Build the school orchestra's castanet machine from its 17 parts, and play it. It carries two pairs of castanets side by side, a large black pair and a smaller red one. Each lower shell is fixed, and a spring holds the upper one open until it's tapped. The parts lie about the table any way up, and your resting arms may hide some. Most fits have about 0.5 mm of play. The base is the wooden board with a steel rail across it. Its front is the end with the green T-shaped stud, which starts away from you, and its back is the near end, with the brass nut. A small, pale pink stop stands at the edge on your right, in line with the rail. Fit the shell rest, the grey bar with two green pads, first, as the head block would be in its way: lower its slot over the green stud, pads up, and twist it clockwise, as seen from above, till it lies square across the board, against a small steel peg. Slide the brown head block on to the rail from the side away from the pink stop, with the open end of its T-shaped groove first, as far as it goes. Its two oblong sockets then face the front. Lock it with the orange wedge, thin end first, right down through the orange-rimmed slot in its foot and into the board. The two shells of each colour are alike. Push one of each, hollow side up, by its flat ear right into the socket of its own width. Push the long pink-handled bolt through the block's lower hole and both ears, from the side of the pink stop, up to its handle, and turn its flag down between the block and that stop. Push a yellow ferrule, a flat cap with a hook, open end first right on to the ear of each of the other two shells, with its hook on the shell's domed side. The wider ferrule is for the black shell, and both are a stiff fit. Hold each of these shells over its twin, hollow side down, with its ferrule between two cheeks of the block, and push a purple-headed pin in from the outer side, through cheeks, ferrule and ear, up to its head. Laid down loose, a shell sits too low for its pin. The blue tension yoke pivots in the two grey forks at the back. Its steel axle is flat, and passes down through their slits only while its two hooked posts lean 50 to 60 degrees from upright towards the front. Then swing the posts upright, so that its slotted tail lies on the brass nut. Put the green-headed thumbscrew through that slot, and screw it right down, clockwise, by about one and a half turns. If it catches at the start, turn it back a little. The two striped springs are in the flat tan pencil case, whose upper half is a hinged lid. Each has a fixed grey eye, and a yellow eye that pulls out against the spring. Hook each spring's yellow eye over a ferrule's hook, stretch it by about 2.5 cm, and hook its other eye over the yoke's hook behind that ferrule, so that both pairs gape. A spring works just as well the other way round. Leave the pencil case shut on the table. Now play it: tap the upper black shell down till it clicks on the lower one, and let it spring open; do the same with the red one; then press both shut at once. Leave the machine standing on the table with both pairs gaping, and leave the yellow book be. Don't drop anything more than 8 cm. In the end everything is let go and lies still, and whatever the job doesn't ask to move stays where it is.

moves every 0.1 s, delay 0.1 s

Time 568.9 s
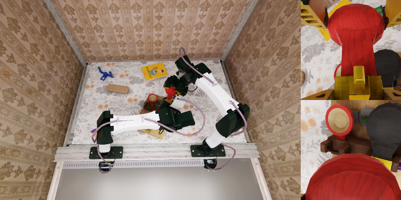C560 R523681368456588516584547473067 L519674347505548587585543471033

L501502503
L501502502
L501502502
L501502502
L501502502
L501502502
L501502501
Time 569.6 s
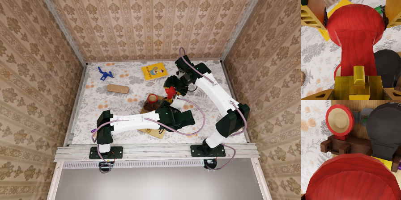C560 R523681368456588516584547473067 L519674347505549587585544471033

L501502501
L501502501
L501502501
L501502501
L501502501
L501502501
L501502502
L501502503
L502502505
L502503506
L502502508
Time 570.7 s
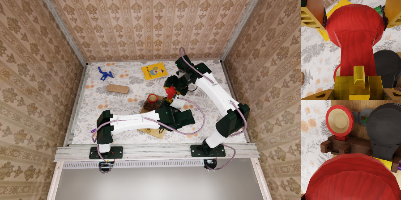C560 R523681368456588517584547473067 L519674348505549587585544470033

L502502509
L502502509
L502503509
L503503509
L503503509
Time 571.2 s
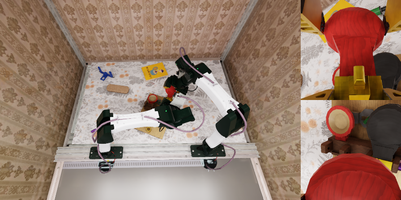C560 R523681368456588517584547473067 L520674350506550586585543470033

L503503510
L503503511
L503503511502498500490
R500501498 L504503512502498499490
R500501497 L504503512503498499490
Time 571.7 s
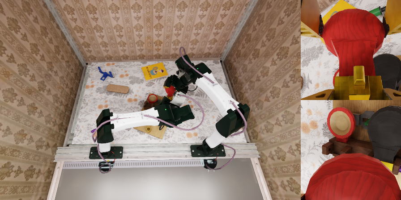C560 R523681369456588518584547473067 L520674352506550586584544469033

R500501497 L505503511503498498490
R499501496 L505503510503497498490
R499501495 L504503509503497498490
R499501495 L504503509502497498490
R499501495 L504503509502497498490
R498501495 L504503509502497498490
R498501495 L504503509502497498490
R499501495 L504503509502497498490
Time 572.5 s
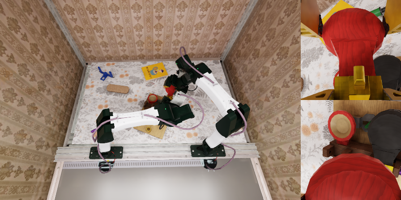C560 R523680370457588519584547473067 L520674352506550586584544468033

R498501495 L504502509502497498490
R497501494 L503502508502498499490
R496500493497499501490 L502501507502498499490
R496500493497499501490 L502501507502498499490
R496500493497499501490 L502501507502498499490
R496500493497499501490 L501501506502498499490
R496500493497499501490 L501501506502498499490
R496500493497499501490 L501501506502498499490
R496500493497499501490 L501501506502498499490
R496500493497499501490 L501501506502498499490
R496500493497499501490 L501501506502498499490
R496500493497499501490 L501501506502498499490
R496500493497499501490 L502501507503498499490
R496500493497499501490 L502501508503498499490
R496500492497499501490 L502501510504497499490
R496500492497499502490 L502501511505497498490
R496500492497499502490 L502501513506497498490
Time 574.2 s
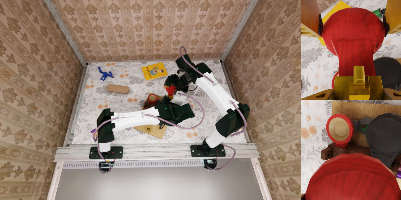C560 R524681371458588520584546473067 L521675353506550586585543469033

R495500492497498502490 L502501514507497498490
R494500490496498502490 L501501514507496498490
R493500488495498503490 L500500513506497498490
R493500487494499503490 L500500511505497499490
R493500486494499504490 L499499510505497499490
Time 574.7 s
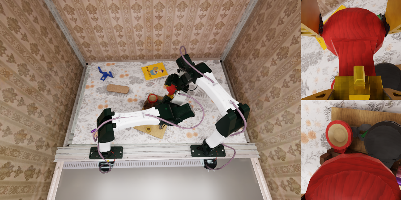C560 R525681372459588523585546475067 L522675355507547588586543471033

R492500485493499504490 L499499509504497500490
R492500485493499504490 L499499509504497500490
R492500484493499504490 L499499509504497500490
R492501484493499504490 L499499509504497500490
R492501484493499504490 L499499509504497500490
R492501484493499504490 L499499509504497499490
R492501484493499504490 L499499509504497499490
R492501484493499504490 L499499509504497499490
R492501484493499504490 L499499508504497499490
R492501484493499504490 L499499508504497499490
R492501484493499504490 L499499508504497499490
R492501484493499504490 L499499509504497499490
R492501484493499504490 L499499510505497499490
R492501484493499504490 L500499511506497498490
R492501483492499504490 L500499512508497498490
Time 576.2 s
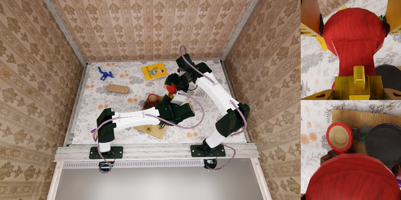C560 R525681373460588524585546475067 L522675355506546589586543472033

R492501482492498504490 L500499512507498498490
R491501481491498504490 L500498511506498498490
R492501484493498504490 L499499506504499500490
R493500484493498504490 L498498504503499499490
R492500483492498504490 L498498504503499499490
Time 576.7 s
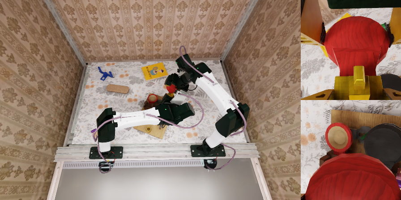C560 R525681373460589524586545475067 L522676358506541591587543475033

R492500483492498505490 L498498504503499499490
R491500483492498505490 L497498503
R491500482492498505490 L497497503
R490500482492498505490 L497497503
R490500482492498506490 L497497503
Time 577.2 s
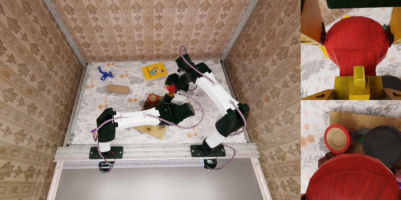C560 R525681373461589525586545475067 L523676358506540591587543475033

R490499482492498506490 L497497503
R490499482492498506490 L496497503
R490500482492498506490 L497497503
R490500482492498506490 L497497503
R490500482492498506490 L497497503
R492500485493498505490 L497497503
R494500487494499504490 L497497503
R495500490495499503490 L497497503
R496500492496499503490 L497497503
R498500495497500502490 L497497503
R498500495497500502490 L497497503501498499540
R497500494497499502490 L496497502501498500540
R497500494497500502490 L496498501501499500540
R500498502 L498501494499501503510
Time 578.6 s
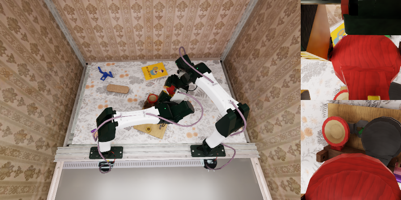C560 R525681371460589520586544475067 L522675361504538593589541479073

R502498505 L500503490499502503505
R502498505 L500503490499502503500
R502498505 L500503490498502504500
R502498505 L500503490498503504500
R502498505 L500503490498503504500
R502498505 L500503490498503504500
R502498505 L500503490498502504500
R501498505 L500503490498502504500
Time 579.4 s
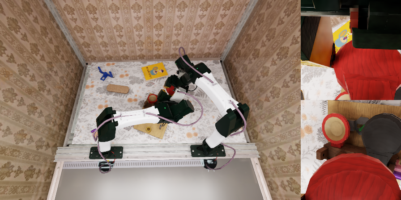C560 R524682370460589520586544475067 L522675361504537593589541480080

R500498504 L499503491498502504500
R500498503 L498503492498502504500
R500498503 L498503492498502504500
R500498504 L498503492498502504500
R500498503 L499503492498502504500
R500498503 L499503492498502504500
R500498503 L498503493498502504500
R500498503 L498503493498502504500
R500498503 L498503493498502504500
R500498503 L498503493498502504500
R500498503 L498503493498502504500
R500498503 L499503493498502503500
R500498503 L499502494499502502500
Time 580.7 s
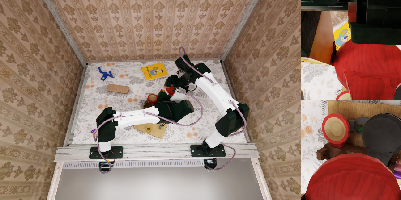C560 R524682370460589520586544474067 L522675361504538593588542479080

R500498503 L499501496
R500499503 L499501497
R500499503 L499501497
R500499502 L499500497
L499500497
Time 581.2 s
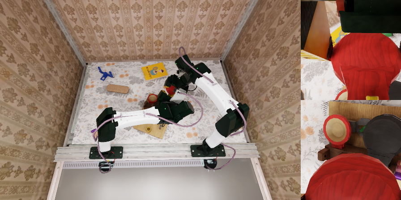C560 R524681371460589520586545474067 L522675360504538592588543479080

L499500497
L499500496
L498500495
L498500492
L497500490
L496501487
L494501486
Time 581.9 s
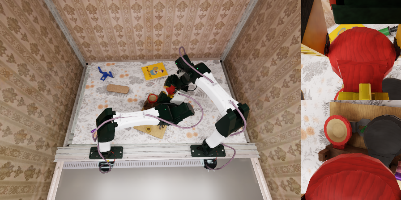C560 R524681371459589521586545474067 L522675358505538592587544477080

L491500484
L490500482
L488499478
L486500475
L483500476500497501500
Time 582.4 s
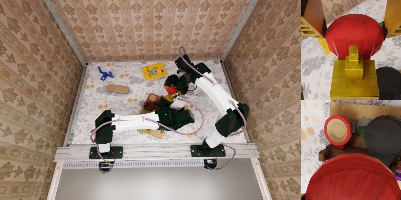C560 R524681371459589521585545474067 L521675350507539592587543475080

L479501477500497502500
R500500501 L472503488498495507461
R501499501 L466504497497494510461
R501500503 L457507508494492515481
R502499504 L453509514492492518500
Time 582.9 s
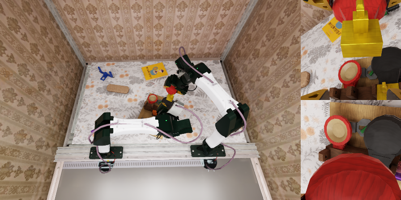C560 R524681371459589521585545474067 L515677343503542591584548475042

R502500505 L461508514492493515500
R502500506 L459512513489494516500
R502501507 L457516511487495518500
R502501507 L461515508488496516500
R502503508 L458516508486496518500
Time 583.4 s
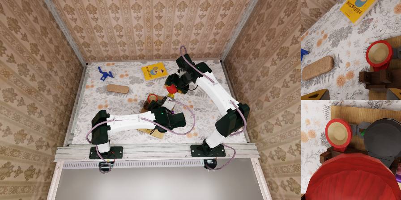C560 R525680372459589522585546473067 L502679349488548587577560478042

R502503509 L456516506484497519500
R502504508 L461516505485497517500
R502503509 L457516504483497517500
R502504509 L455517502482498517500
R502503509498497500490 L458516501483498516500
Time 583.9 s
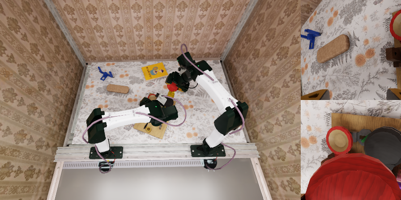C560 R526680376460588523585546473067 L489682353475556579568568473042

R501505508498498499490 L457515499481498516500
R499506507497498498490 L456516498479499515500
R497506504497498498490 L458517496480499514500
R492509503497499494490 L455517494479499514500
R488512500497501490490 L455517493478499513500
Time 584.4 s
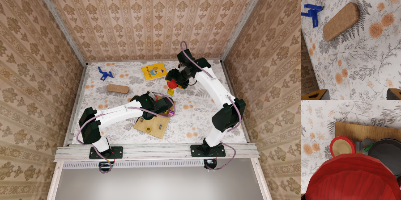C560 R526680381460588525585546473067 L474686355464565567559571463042

R488512499496502488490 L459516492479499512500
R482515495496504485490 L457516491477499511500
R481517493497507482490 L456516488475500510500
R484518493498508482490 L458516487476500508500
R484519493500510480490 L457516485475501507500
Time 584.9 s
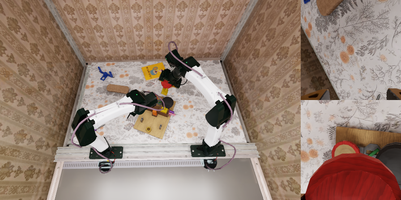C560 R516682382471592528590536474067 L459691356455573551554568451042

R486519495502511479490 L458517483474502506500
R489517497503511480490 L462516483476501505500
R488518496505510480490 L462517481475502503500
R489518497507511479490 L461518479473502501500
R492516497508510481490 L464516479475502500500
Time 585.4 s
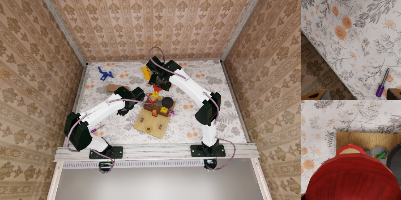C560 R505686381489593536592523469067 L443695353451580534552558438042

R492516497509509482490 L466516478474502498500
R493516498510508482490 L467517476473503496500
R496513501509508484490 L470517476475503496500
R498516500507506485490 L470517474475504493500
R503519500504505487490 L471517473474505490500
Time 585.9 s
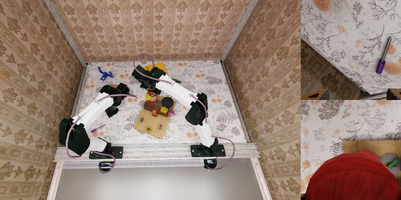C560 R495690381503588548593516466067 L428699349451586513555541427042

R507517499502504488490 L475515475477504490500
R508520500499503490490 L477517475478505488500
R508524499497502491490 L477520473478505485500
R508522498496501492490 L484517477481504486500
R508526498494501492490 L487521481484505488500
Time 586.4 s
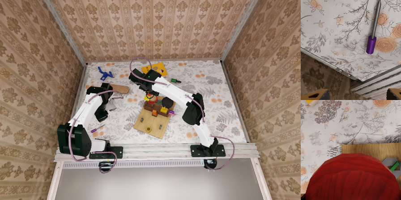C560 R495693381508586550592512463067 L413704341460591492559519422042

R508530498493501493490 L492524485487506489500
R506532497492500493490 L493525486488505491500
R507533497492500493490 L493523489491503492500
R507531498492500494490 L496521493493503492500
R507530498492500494490 L497521492494502492500
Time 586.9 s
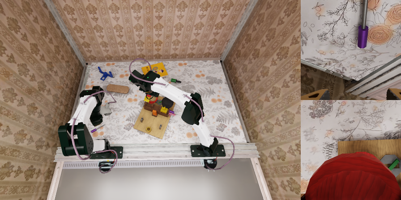C560 R495698381509588547592510463067 L407710337464592483557507418042

R507528498493499494490 L499519493495502492500
R507528498493499494490 L501515493497502490500
R507528497493499494490 L501512494499501488500
R507527497492499494490 L501509494500501487500
R507527497492499494490 L503508494501501488500
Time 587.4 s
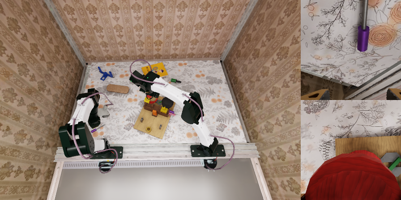C560 R495701381509590544592509462067 L404714335468593482556504418042

R507527497492499494490 L505507494501502487500
R507526497493498494490 L506506494502502487500
R507523497494498494490 L507506495501502489500
R508521496495498493490 L509506496500502491500
R508519496495499493490 L510507497499502492500
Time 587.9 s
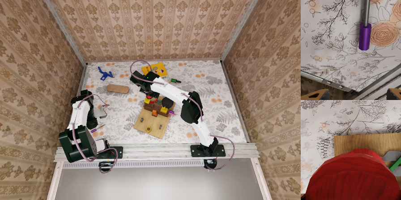C560 R494704382508591541592509462067 L402714334474596487556504417042

R508519496495499493490 L509506497498501492500
R508518496495499493490 L509506496498500492500
R508518496495499493490 L508506496498500493500
R508518496495499493490 L508506496498500493500
R508517496495499493490 L508506496498499493500
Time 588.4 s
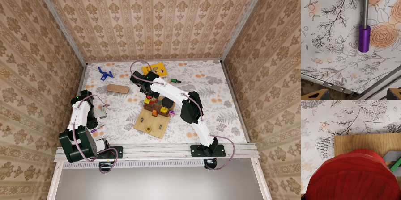C560 R494705382508591541592509462067 L402714334475596487555503416042

R508517496495499493490 L508506496498499493500
R508515496496499494490 L508506496498499493500
R507510497497499495490 L508506497498499493500
R507509497497499495490 L508506497498499493500
R508509496497499495490 L508506497498499493500
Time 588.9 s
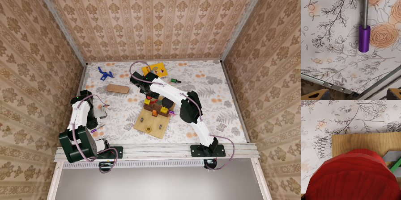C560 R494707382509591540592507462067 L402714334475596487555503416042

R508509496497499495490 L508506496498499493500
R508509496497499496490 L508506497498499493500
R508509496497499495490 L508505497498500494500
R508508496497499495490 L507505496498500495500
R507506497497499496490 L507505496498500495500
R507506497497499496490 L506505496498500495500
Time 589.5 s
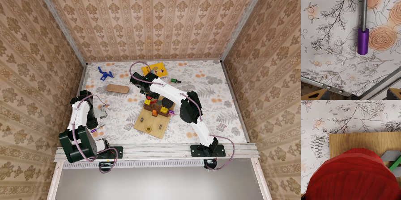C560 R495708382510591539592506462067 L402715334476596488555503417042

R507506497497499496490 L506505496498500495500
R506506497498499496490 L506505496498500496500
R506506497498499496490 L506505496498500496500
R505506498498500497490 L506504496498500496500
R505506498498500497490 L506504497498500496500
R505506498498500497490 L506504497498500496500
R505506498498500497490 L506504497498500496500
R505506498498500497490 L506504497498500496500
R505506498498500497490 L506504497498500496500
R504505497498500497490 L505504497498500496500
R504505497498500497490 L504504496498500497500
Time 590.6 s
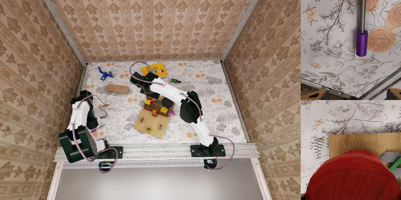C560 R495708382510592539593505463067 L403715334478597488555502417042

R504503497498499498490 L503503496498500497500
R504502497 L502502497
R504501497 L502502497
R503500497 L501502497
R502499497 L501501497
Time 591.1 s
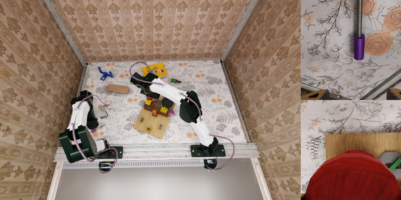C560 R496709382512592538593504463067 L404715334480597488555501417042

R502499497 L501501497
R502499497 L501501497
R502499497 L501501497
R502499497 L501501497
R502499497 L501501497
R502499497 L499505496499500498500
R502499498 L497509495500500496500
R501498498 L494519494503500493500
R501498498 L491526497507501490500
R501498499 L491530502510503490500
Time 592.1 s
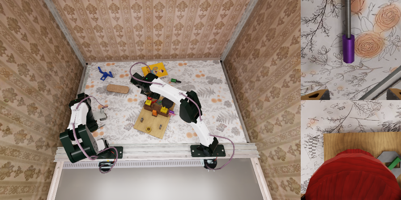C560 R496710381512592537593503463067 L403719330486598485558495418042

R501498499 L492528508511504493500
R500497499 L494522513510506495500
R500497499 L494519514509505498500
R500497499 L494516513507504500500
R500497499 L495515511506502501500
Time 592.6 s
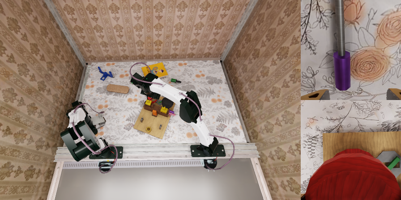C560 R496710381512592537593503463067 L401729328496599490556494418042

R500497499 L496510510505502501500
R500497499 L496508509504501501500
R500497500 L496508508504501501500
R500497500 L496508507503500501500
R500497500 L497509506503500501500
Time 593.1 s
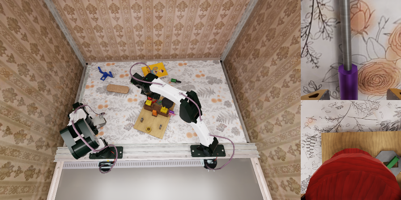C560 R496710381513592537593502463067 L401733329496600492555495416042

R499497500 L497508506503500501500
R499497500 L497507506503500501500
R499497500 L497506506503500501500
R499497500 L497504506503500501500
R499497500 L497502505503500501500
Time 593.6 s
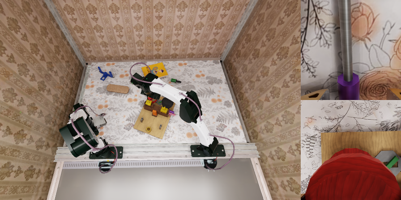C560 R496710381513592537593502463067 L400736329496600492555495416042

R499497500 L497501505503500501500
R499497500 L498501505503500501500
R499497500 L498501505
R499497500 L498501505
R499497500 L498500505
R499497500 L498500505
R499497500 L498500505
R500497500 L498500505
R500497501 L498500505
R500497501 L498500505
R499497500 L498500504
R499497500 L499500503
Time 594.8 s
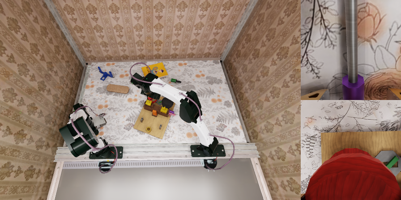C560 R496710381513592537593502463067 L400736330496600494555497416042

R499497500
R500497501
R500497501
R500498501 L500500500500500500460
R499497500 L500500500500500500460
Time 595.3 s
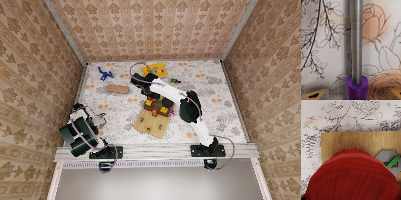C560 R496710381513592537593502463067 L400736330496600495555498416031

R499497500 L500500500500500500481
R499497500 L500500500500500500487
R500497501 L500500500500500500487
R500497501 L500500500500500500487
R500497501
R499498500
R499497500
R500497500
R500497501
R500498501
R500498500
R499498500
R499498500
R500498501
R500498501
R500497500
R499498500
R499498500 L500497500
R500498501 L500494500
R500498501 L500487501
R500498501 L501480503500499500490
R499498500 L504476512501495501490
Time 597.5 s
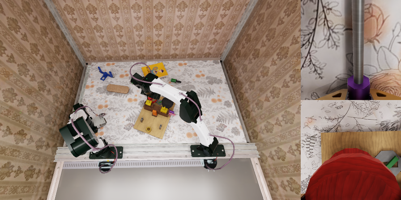C560 R496710381513592537593502463067 L400736330496600494555497416013

R499498500 L507474522501491501490
R499498500 L513480532501484501490
R500498501 L517486536500478500490
R500498501 L513493526499480499490
R500498501 L512496524499479499490
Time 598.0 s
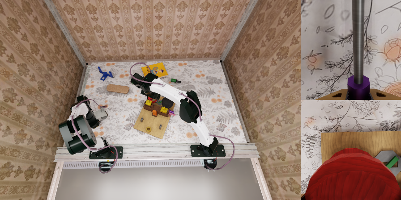C560 R496710381513592537593502463067 L403730340495600496562500421013

R499498500 L510496524500479500490
R499498500 L510497526500482500490
R499498500 L508500522501484500490
R500498501 L505503518501487500490
R500498501 L504505516502489501490
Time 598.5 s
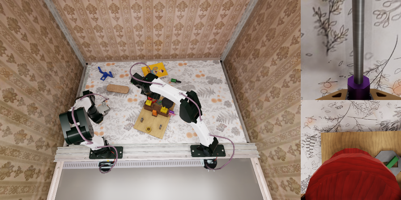C560 R496710381513592537593502463067 L407732347497600493575497434013

R500498500 L502505517503492501490
R499498500 L501504516504495501490
R499498500 L500505513503496501490
R500498500 L500504511502497501490
R500498501 L501505508502498501490
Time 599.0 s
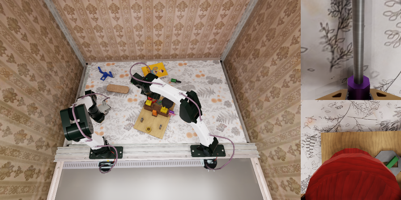C560 R496710381513592537593502463067 L407735349497600493579498439013

R500498501 L501505507
R499498500 L501504506
R499498500 L502505503
R500498500 L502504502
R500498501 L502504501
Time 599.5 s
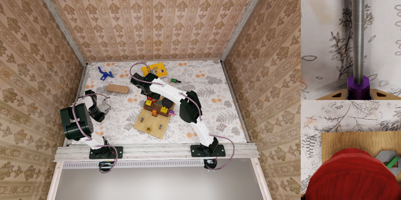C560 R496710381513592537593502463067 L407735350497600495579499439013

R500498501 L502503501
R499498500 L502503501
R499498500 L502502501
R499498500 L502502501
R500498501 L502502501
R500498501 L503503501
R500498501 L502503501
R499498500 L502502501
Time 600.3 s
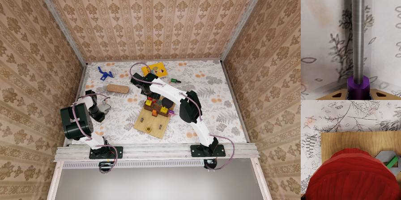C560 R496710381513592537593502463067 L407736351497600495579499439013

R499498500
R500498500
R500498500
R500498501
R499498500
R499498500
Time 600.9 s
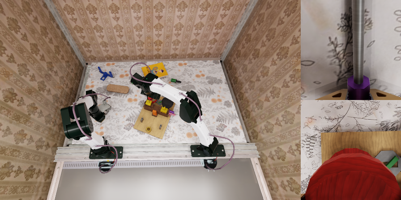C560 R496710381513592537593502463067 L407736351497600495580499440013

R499498500 L500500500500499500526
R500498501 L500500500500499500526
R500498501 L500500500500500500520
R500498501
R499498500
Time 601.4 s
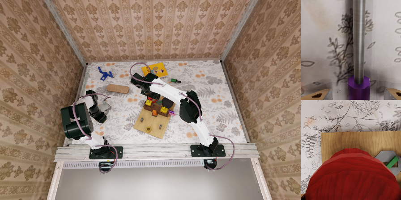C560 R496710381513592537593502463067 L407736351497600494580499441038

R500498500
R500498500
R500498500
R499498500
R499498500
R500498500
R500498501
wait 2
R499498500
R499498500
R499498500
R500498501
R500498501
L499498500
R499498500 L500496500
R500498500 L500488500
L500480500
L499471499500500497500
L498464501501500494500
L495465498504501488500
L494471492504501483500
L495479486506503479500
